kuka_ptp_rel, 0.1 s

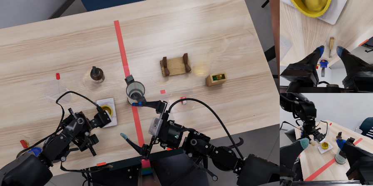R joints -8 35 -47 93 12 9 21, 207 32 172, 54 83 -13, 84 -54 0, 83. L joints -32 -42 73 85 -35 -20 69, 201 195 34, -5 16 -99, -94 -33 -1, 38. Camera 148 15 779, 21 -5 -98, -21 -98 1

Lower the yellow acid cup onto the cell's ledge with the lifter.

R: GRIP(83.5)
L: PTP_REL {A1 1.43, A2 0.86, A3 -1.82, A4 -0.99, A5 1.58, A6 -1.17, A7 0.07}
L: GRIP(38.3)
